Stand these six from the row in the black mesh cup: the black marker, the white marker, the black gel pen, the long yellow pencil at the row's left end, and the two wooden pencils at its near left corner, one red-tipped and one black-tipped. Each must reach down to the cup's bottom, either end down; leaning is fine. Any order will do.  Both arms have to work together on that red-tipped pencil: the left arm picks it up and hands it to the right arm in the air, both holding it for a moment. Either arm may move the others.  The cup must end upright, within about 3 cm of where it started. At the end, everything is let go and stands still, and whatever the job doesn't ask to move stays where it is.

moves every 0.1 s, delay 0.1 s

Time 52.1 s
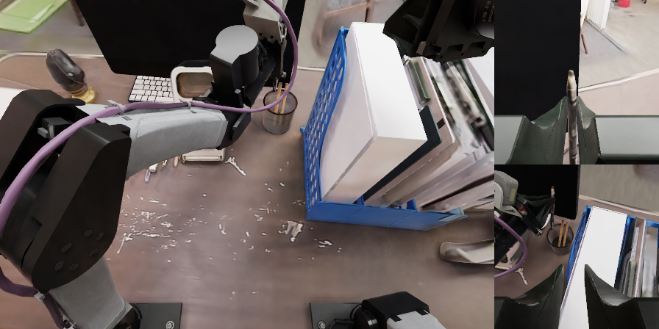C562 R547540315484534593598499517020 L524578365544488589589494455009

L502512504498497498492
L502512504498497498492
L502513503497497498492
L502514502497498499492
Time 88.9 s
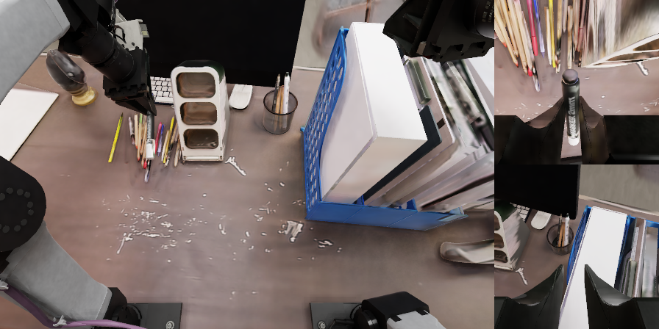C562 R547540315484534593598499517020 L455598334516593533599483501013

L552476496521511495490
L557477502524512495490
L565477510528513495490
L569477515530514496490
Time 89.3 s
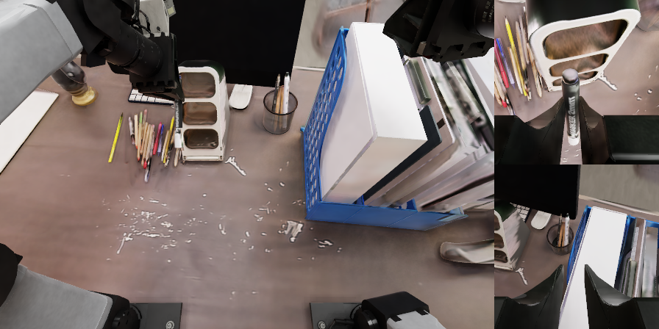C562 R547540315484534593598499517020 L473589338526579556596480483013

L571479519531511498490
L570482521532508498490
L566486524532504498490
L563493526530500498490
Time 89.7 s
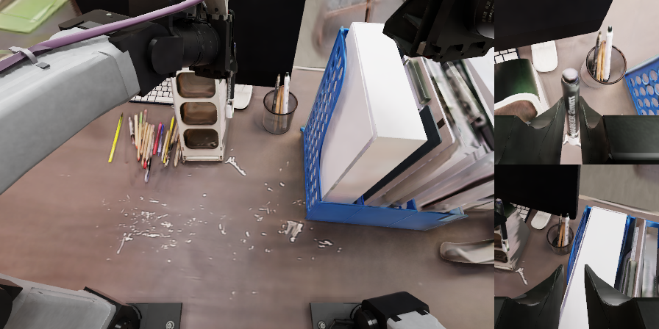C562 R547540315484534593598499517020 L501578349543545578590485459013

L551515529521497500490
L541533530512495503490
L523538525505495505490
L514527521503496504490
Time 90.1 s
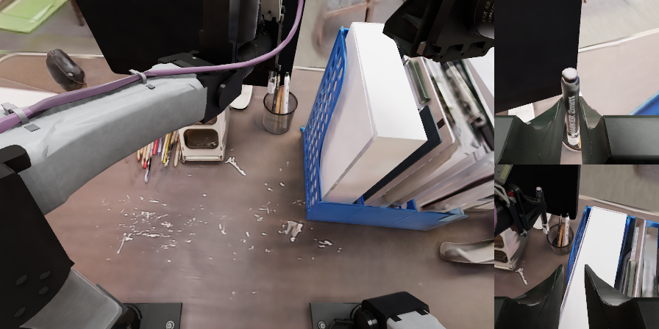C562 R547540315484534593598499517020 L521580359545522587589492456013

L506502513504497502490
L503485507506498500490
L502482502506499500490
L502486500505500500490
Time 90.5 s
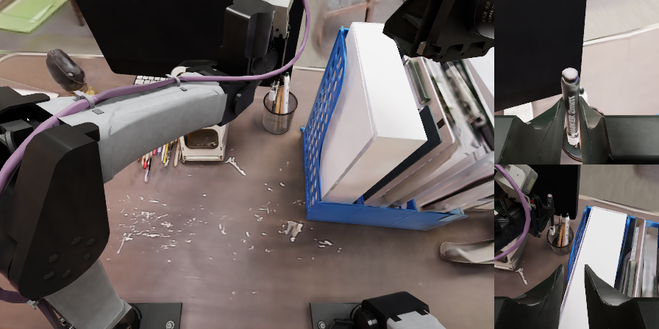C562 R547540315484534593598499517020 L523587363542523588591494458013

L502487500504500500490
L503488499504500500490
L503489499503500500490
L502490499
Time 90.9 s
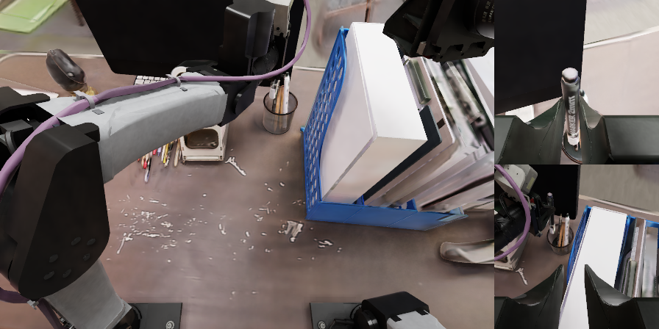C562 R547540315484534593598499517020 L523586364542522588591495458013

L500492500
L499494500
L499494500
L499494499
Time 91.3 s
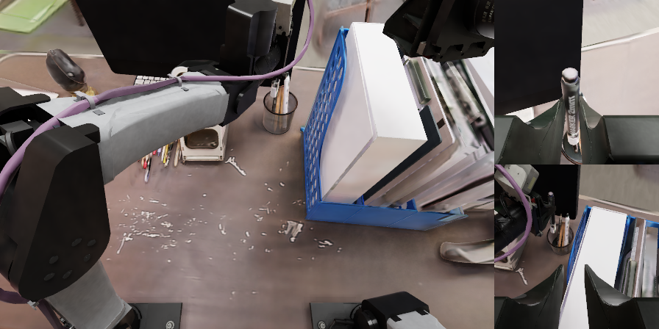C562 R547540315484534593598499517020 L524585364542521588591496458013

L499495499
L499496499
L499496499
L499496499
L499496499
L499497499
hold
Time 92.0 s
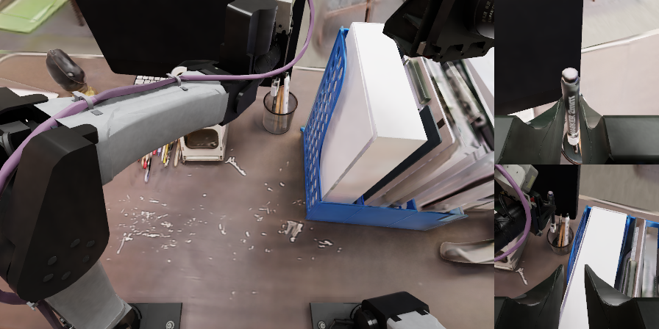C562 R547540315484534593598499517020 L524584364542520588591495458013

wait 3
L500502500
L500502500
L500502500
L500502500
hold
L500502500
L499512498498500501490
L497522496497500502490
L494532497497500502490
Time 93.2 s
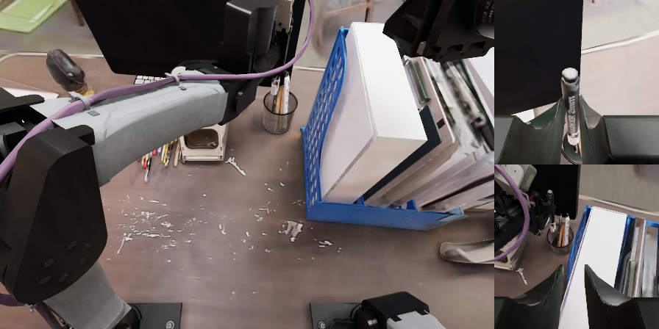C562 R547540315484534593598499517020 L524583364542520589591495458013

L491543497496499503490
L490551497496499503490
L491556497496499503490
L492563497495500503490
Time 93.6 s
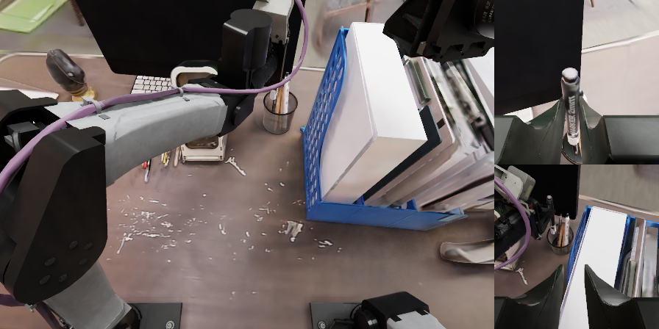C562 R547540315484534593598499517020 L523588362543515589590495458013

L492571498493500504490
L493575498492500505490
L493574498492499505490
L496565496493500505490
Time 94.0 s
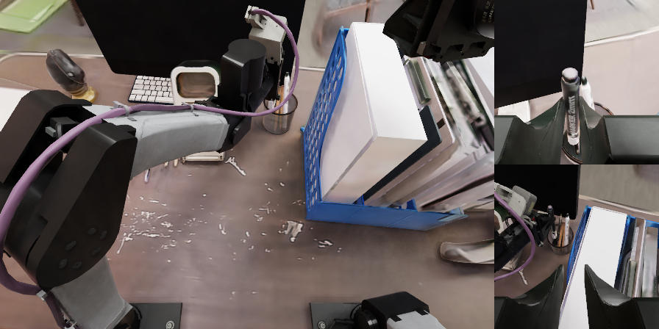C562 R547540315484534593598499517020 L522597362542514589591495458013

L498558494493500505490
L499545496494501504490
L498536498495500504490
L497532498495500503490
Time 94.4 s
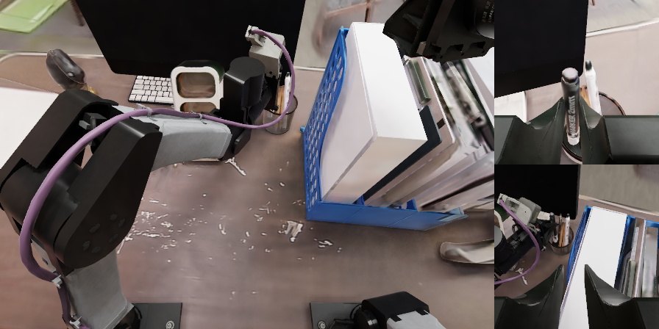C562 R547540315484534593598499517020 L522604362542515589591495458013

L497532498495500504490
L497533497494500504490
L497533497494500504490
L497533497494500504490
L497533497494500504490
